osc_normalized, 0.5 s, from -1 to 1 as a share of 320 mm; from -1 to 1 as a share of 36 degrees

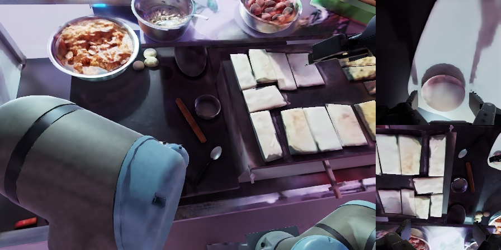R 376 -362 713, 45 1 -89, -2 100 0, 88. L 400 -14 200, 40 9 -91, -21 98 0, 76. Camera 89 2 1056, 43 -14 -89, -15 -99 8

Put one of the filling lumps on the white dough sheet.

[0.000, 0.000, 0.000, 0.000, 0.000, 0.000, -1.00, 0.001, 0.000, 0.088, 0.002, 0.004, 0.000, -1.00]
